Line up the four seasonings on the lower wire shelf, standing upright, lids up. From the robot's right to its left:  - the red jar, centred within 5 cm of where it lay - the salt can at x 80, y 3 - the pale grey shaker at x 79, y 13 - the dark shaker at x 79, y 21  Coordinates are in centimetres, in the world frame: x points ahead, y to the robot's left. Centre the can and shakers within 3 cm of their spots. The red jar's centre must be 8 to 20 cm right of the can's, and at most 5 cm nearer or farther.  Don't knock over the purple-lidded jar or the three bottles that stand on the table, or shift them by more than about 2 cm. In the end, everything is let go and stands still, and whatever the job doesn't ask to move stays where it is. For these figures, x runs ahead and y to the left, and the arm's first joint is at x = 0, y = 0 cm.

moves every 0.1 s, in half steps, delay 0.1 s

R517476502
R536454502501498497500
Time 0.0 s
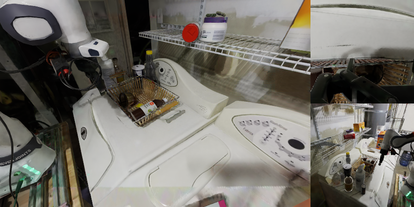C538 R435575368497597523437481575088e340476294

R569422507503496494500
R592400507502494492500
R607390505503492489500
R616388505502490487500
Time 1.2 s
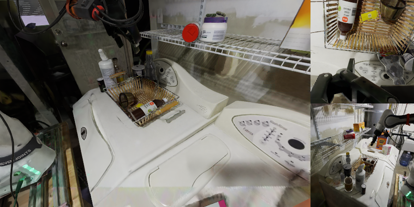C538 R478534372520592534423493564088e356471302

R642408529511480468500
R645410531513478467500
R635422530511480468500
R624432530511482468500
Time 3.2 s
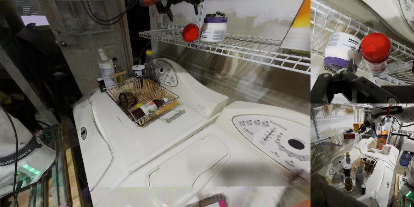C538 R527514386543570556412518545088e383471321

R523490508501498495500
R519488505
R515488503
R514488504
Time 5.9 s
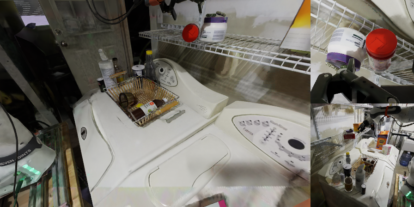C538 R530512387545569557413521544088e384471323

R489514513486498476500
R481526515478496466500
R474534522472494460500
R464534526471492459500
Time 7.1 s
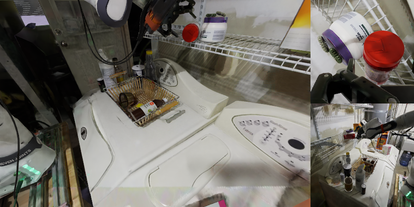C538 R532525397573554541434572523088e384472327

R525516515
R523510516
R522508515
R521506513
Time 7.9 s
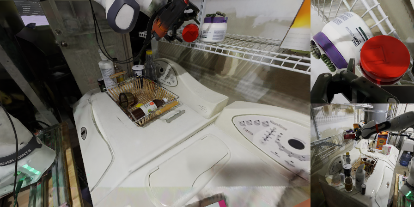C538 R538529400574554541434572523088e389474333

R509500508
R506498506
R503496505
R502494503
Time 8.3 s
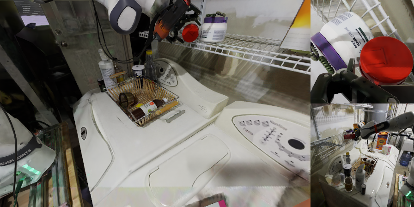C538 R539530400574554540435572523088e390474334

R502494503501500497460
R501494502501500497460
R499496503501500497460
R499498503500500500460
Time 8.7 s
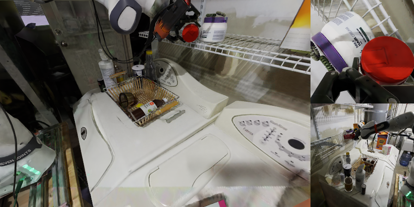C538 R539529400574553540435573523070e390475334

R498500504500500500460
R498498504500500500460
R498498504500500500460
R498498504
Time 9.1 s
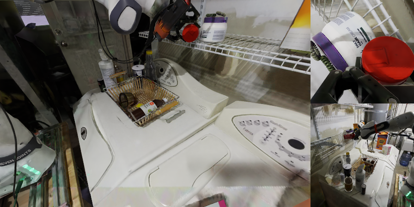C538 R539529400574553540435573523070e390475334

R498498504
R498498504
R498498504
hold
hold
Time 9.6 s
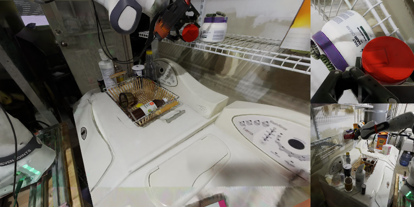C538 R539529400574554540435573523070e390475334

hold
hold
R496478505497500499490
R492456509495500499490
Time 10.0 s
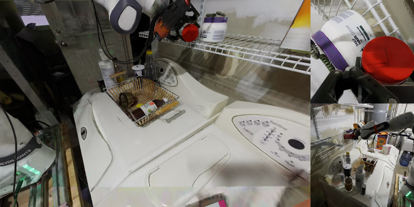C538 R539529401574554540435573522070e390475334

R491430528484498500490
R491410544473498502490
R499398554464498502490
R507396556462500501490
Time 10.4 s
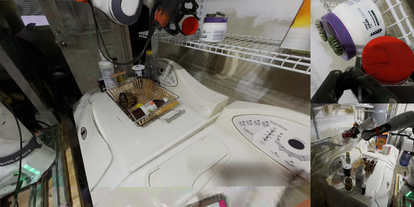C538 R538519408574558533436576510070e389475335

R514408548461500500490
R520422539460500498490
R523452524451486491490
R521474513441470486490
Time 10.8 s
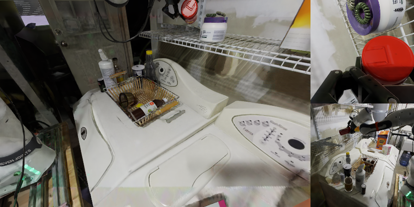C538 R539507413575562524438578491061e390475338

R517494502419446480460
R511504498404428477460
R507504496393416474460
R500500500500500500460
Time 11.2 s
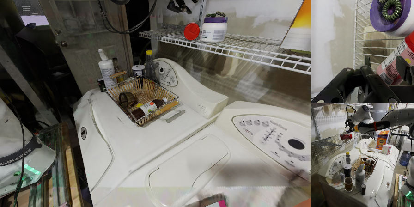C538 R540507414575563521458569441034e391476340

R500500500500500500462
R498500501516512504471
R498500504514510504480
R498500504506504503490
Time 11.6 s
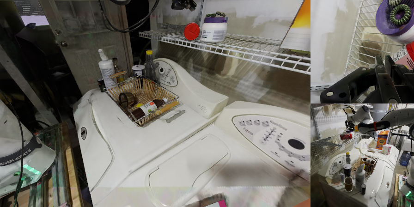C538 R541507413575562520457571444001e391476340

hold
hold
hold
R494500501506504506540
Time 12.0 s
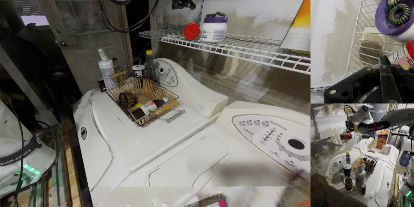C538 R541507413575562520456571444000e391476340

R491500501510508510540
R486502499517516518540
R478504499524522525540
R476506498529524530540
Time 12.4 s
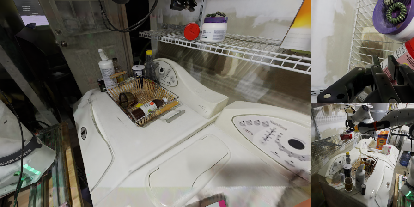C538 R540507413573565520448572455034e391476340

R474506499531526533540
R474506499532526535540
R474506499532526535540
R477506500532526535533
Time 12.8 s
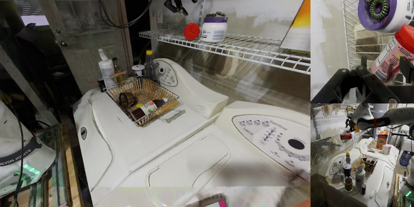C538 R536508413565573522432569474068e391476340

R478508501532526535524
R480510502531526533515
R481510504531528533507
R485512506529528534500
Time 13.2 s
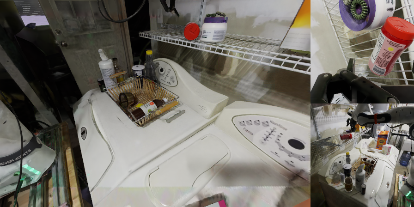C538 R533509412557578525420560495088e392477340

R486512508529526534500
R489512509528524532500
R492510509527522531500
R493508508519516521500
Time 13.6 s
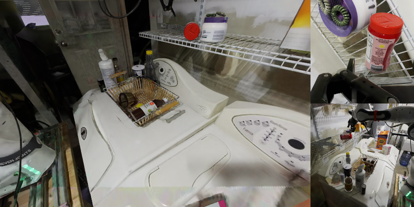C538 R532510412549582530413547514088e393478341

R496504509512508514500
R496504509505502509500
R493504508504500507500
R495502507503498505500
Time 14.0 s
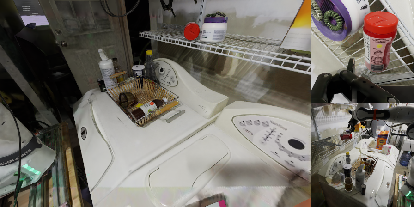C538 R532510412548582530412544518088e394478341

R496502505503498505500
R496502505
R496502505
R496502505
R494502506
R496502505
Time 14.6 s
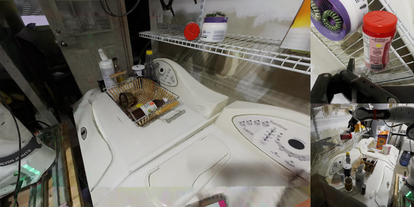C538 R531511413547583531412543518088e394478341

hold
hold
hold
hold
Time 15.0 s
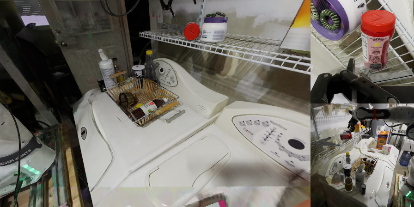C538 R531511413546583532411542518088e395478341

hold
hold
hold
hold
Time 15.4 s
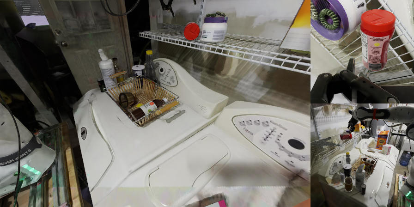C538 R531511413546583532411542518088e395478341

hold
R510520506
R520538511
R532558519
R541568523499502498500
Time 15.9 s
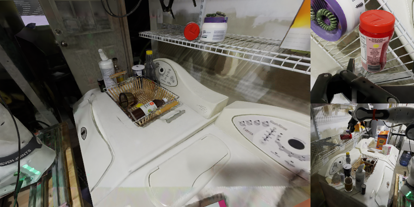C538 R532515414544584532410540517088e396479343

R539550519
R539542519501502495500
R534532519503502494500
R531524517503502494500
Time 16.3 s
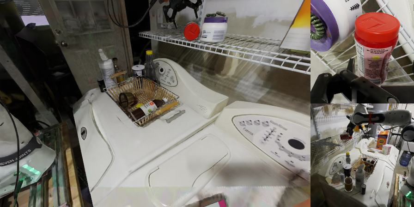C538 R536525417543585531410540517088e400483346

R528522516503502494500
R528520516501502495500
R524514514501500495500
R523510512503500494500
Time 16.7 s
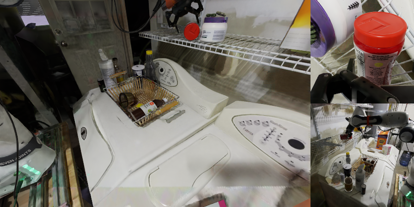C538 R538528418543585530410539518088e402484348

R521508513502500492500
R520508511502500492500
R519508512503500494500
R519508512503502494500
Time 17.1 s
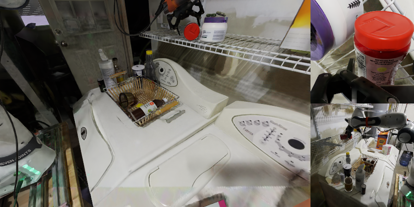C538 R540531419543585531410540517088e403486349

R517504509503502494500
R514500508501502495500
R511496507501500495500
R510492506503500494500
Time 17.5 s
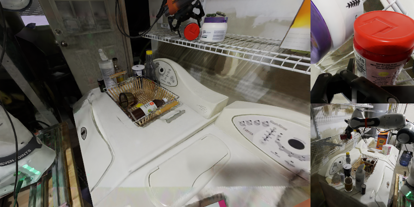C538 R541532419544585530410540517088e404486349

R509492504503500494500
R509494504501502495460
R507494505501502495460
R507494505501502495460
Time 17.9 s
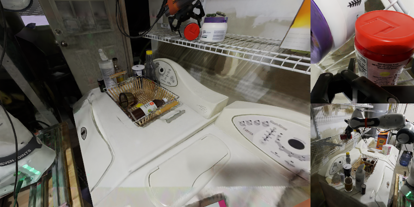C538 R542532419544584531410541517072e404487350

R506494506501502495460
R503500505502500496460
R503502505501500497460
R503502505501500497460
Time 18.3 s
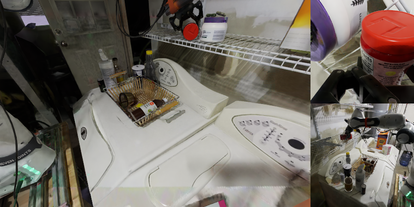C538 R542531419544584531410541518065e404487350

R503502505501500497460
R503502505
R503502505
R503502505
R503502505
R502502503
hold
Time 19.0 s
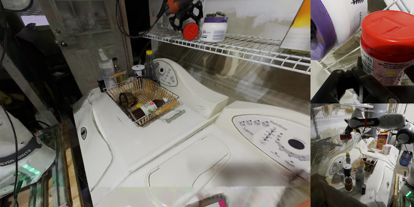C538 R542531420545584531411541517065e404487350

hold
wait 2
R491478505501502497490
R481454511
R479444508491508484490
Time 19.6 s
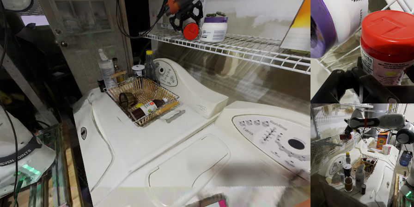C538 R542531421545583532411542517065e404487350

R478434501481514472490
R479434491476520463490
R474442483475522461490
R476452470474522459490
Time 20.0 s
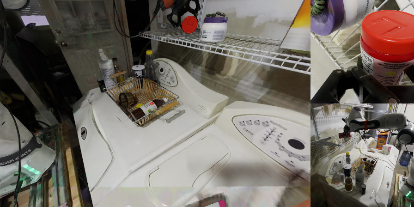C538 R541524424563576516422561516065e399485353

R480458458474522459490
R485462453476522458490
R488464451477520460490
R491466452477520460490
